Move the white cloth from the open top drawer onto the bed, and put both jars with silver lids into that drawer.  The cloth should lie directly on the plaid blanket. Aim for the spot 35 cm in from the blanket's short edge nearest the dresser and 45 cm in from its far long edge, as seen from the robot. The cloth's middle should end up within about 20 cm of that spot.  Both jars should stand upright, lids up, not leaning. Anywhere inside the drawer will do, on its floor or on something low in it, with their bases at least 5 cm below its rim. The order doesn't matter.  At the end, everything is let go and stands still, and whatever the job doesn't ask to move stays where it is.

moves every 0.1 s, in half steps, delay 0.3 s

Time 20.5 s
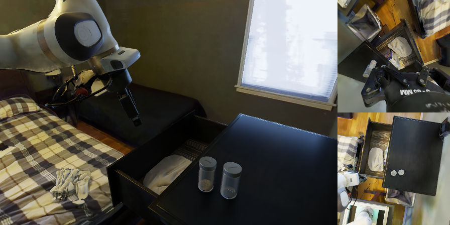C526 R479574381531594512471498596088e410521265

R622520413
R609520431
R596518444500498494500
R579516461500498494500
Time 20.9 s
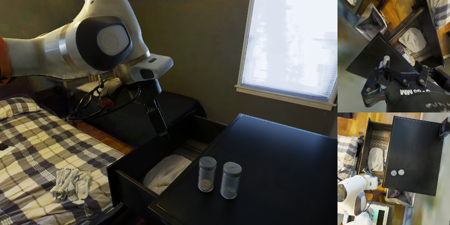C526 R499576364531595507479499598088e409522263

R567514473499498493500
R547510487499498493500
R531504497497498494500
R521500501497500494500
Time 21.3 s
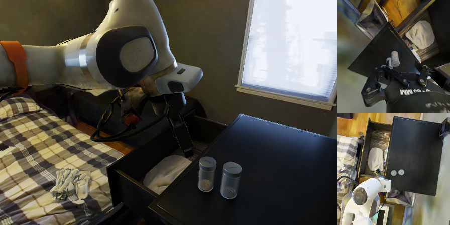C526 R511579356531595509479498598088e410522262

R517498503497500494500
R516498504497500494500
R514500503
R513500501
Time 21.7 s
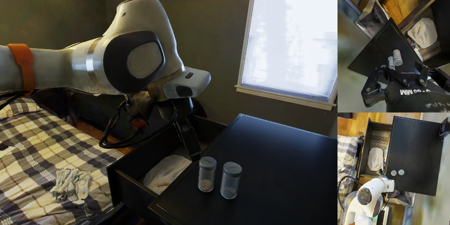C526 R513580355531595508478498598088e410522262

R510500501
R504498501
hold
hold
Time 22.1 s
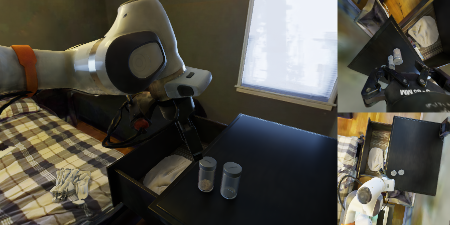C526 R515580355533594508478499598088e410522263

hold
hold
hold
hold
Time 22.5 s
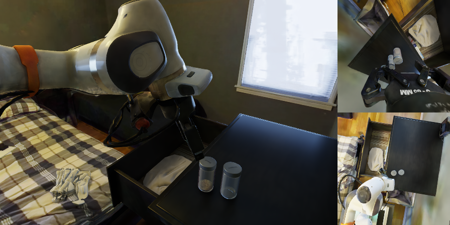C526 R515580356533594507478500598088e410521265

R507516499500508500500
R516532499500516500500
R530554499501526501500
R537574500501536501500
R538582501501538501500
R537582503501538501500
R531572503503536500500
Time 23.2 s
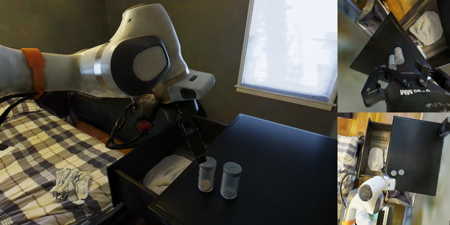C526 R518584355534594504487500599088e411520268

R527562501503532500500
R520550500503526500500
R514540500504522501500
R508526500504516501500
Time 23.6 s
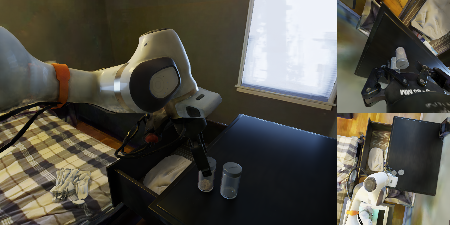C526 R524594355534594498503501600088e413519276

R501516501504512501500
R500508503504508501500
R497504503506506500500
R497504503506506500500
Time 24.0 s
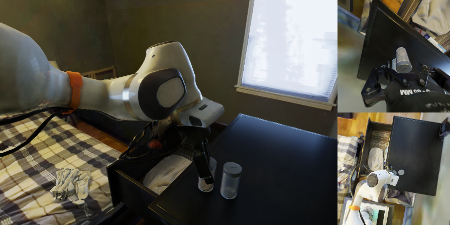C526 R526599355534594495510502599088e414518280

R497504503504506501500
R496504501504504501500
R496504501
R494504503
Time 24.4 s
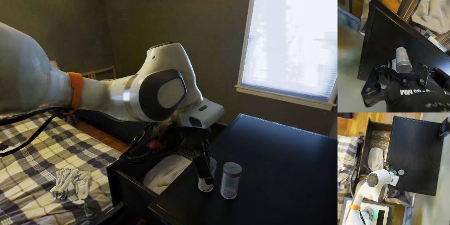C526 R526599355535594495512501599088e414518281

R493504504
R493504504
R493504504
R496502501
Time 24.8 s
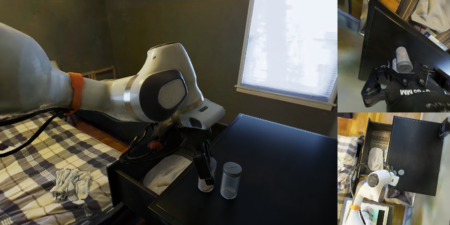C526 R526599355535594495513500599088e414518281

hold
hold
hold
hold
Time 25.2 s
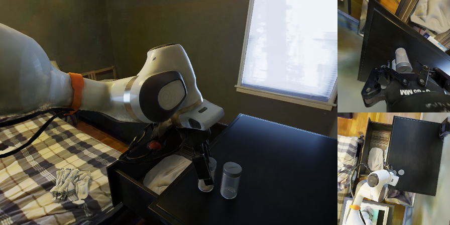C526 R526599355534594496513500599088e414518281

R497498500500500500460
R497498500500500500460
R499498499500500500460
R499500499500500500460
R499500499500500500460
